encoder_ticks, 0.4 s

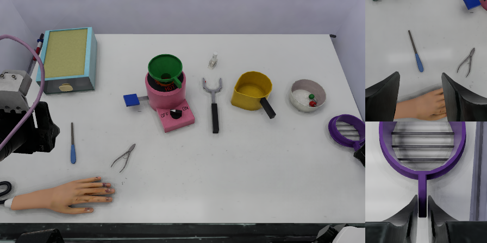R joints -47 86 40 -14 -30 -38, 260 -489 44, 68 2 -73, 0 -100 -2, 10. L joints 7 46 51 -42 10 8, 248 319 219, 81 -6 -58, -8 -100 -1, 55. Camera -35 16 727, 51 -1 -86, -1 -100 1
1511,3028,2508,1888,1706,1611,10,2129,2570,2633,1568,2160,2140,55

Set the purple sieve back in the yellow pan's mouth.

1511,3018,2525,1888,1702,1614,0,2129,2570,2633,1568,2160,2140,55
